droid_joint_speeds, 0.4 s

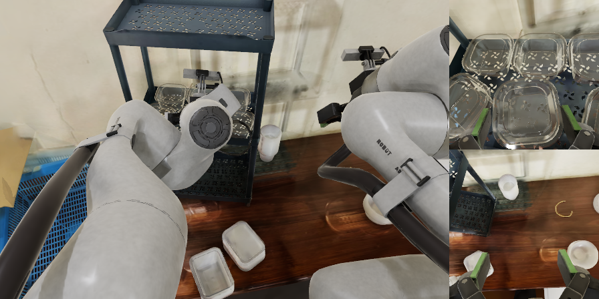R joints -3 -62 -8 -160 -2 127 -5, 355 -363 413, 50 2 -87, -1 -100 -3, 90. L joints 34 -36 -73 -140 3 166 -40, 494 -35 348, 76 3 -65, -8 -99 -13, 91. Camera -117 -2 925, 64 -12 -76, -18 -98 0

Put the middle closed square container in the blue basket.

[0.00, 0.00, 0.00, 0.00, 0.00, 0.00, 0.00, 0.01, -0.05, 0.09, 0.05, -0.08, -0.06, 0.19, -0.05, 0.00]
